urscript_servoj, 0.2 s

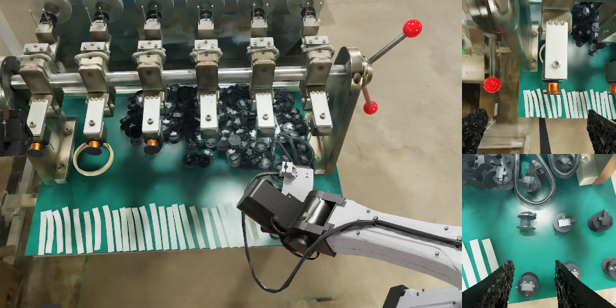R joints 55 81 47 -39 29 60, 227 -127 77, 55 -8 -83, -17 -99 -2, 41. L joints 12 78 98 -84 7 10, 277 351 296, 45 -2 -89, 1 -100 2, 94. Camera -76 4 841, 49 -3 -87, -5 -100 1
servoj([0.9677, 1.4117, 0.8241, -0.6829, 0.5148, 1.0548]) # right
rq_move(145) # right
servoj([0.2097, 1.3536, 1.7136, -1.4706, 0.1186, 0.1664]) # left
rq_move(0) # left

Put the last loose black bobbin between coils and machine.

servoj([0.9891, 1.2043, 0.8745, -0.9791, 0.4103, 0.9394]) # right
rq_move(144) # right
